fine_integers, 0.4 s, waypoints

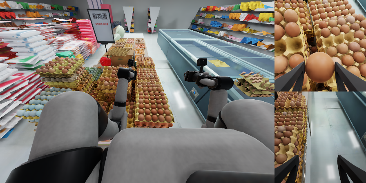R 546 -319 421, 91 -7 -41, -8 -100 0, 60. L 618 104 363, 80 -18 -58, -22 -98 0, 46. Base. Camera 62 62 738, 70 0 -72, 1 -100 1
54638,-31859,42054,26042,-1030,16821,5953,61791,10378,36320,26914,-2961,13900,4606,0,0,0

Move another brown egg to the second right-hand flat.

54640,-31862,42059,26044,-1030,16819,5970,60838,4260,27800,28253,-2092,12274,4108,-1,4,-6
